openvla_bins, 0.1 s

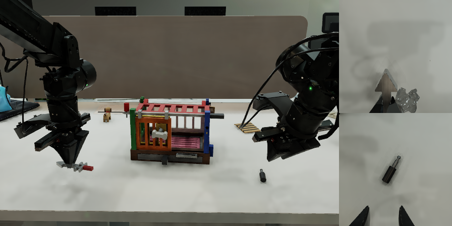R 218 87 573, -14 70 70, 95 -11 30, 31. L -211 104 610, -1 94 33, 28 -32 91, 8. Camera 343, 0 -95 -32

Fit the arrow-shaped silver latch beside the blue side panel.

128 128 128 128 128 128 85 129 128 128 128 105 120 0
